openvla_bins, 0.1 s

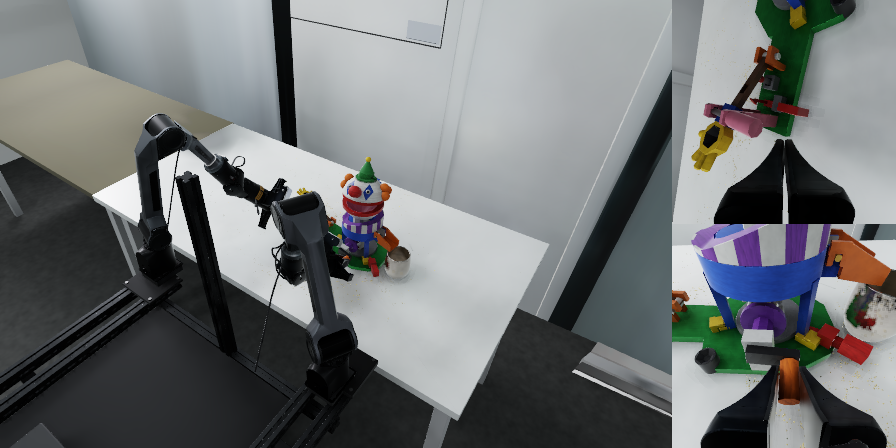R 20 105 1289, 59 -3 81, 73 44 -52, 15. L -148 -37 1423, 64 37 67, -36 92 -16, 0. Camera 948, 1 -77 -63

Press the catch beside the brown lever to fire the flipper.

128 128 128 128 128 128 0 128 128 128 128 128 128 0
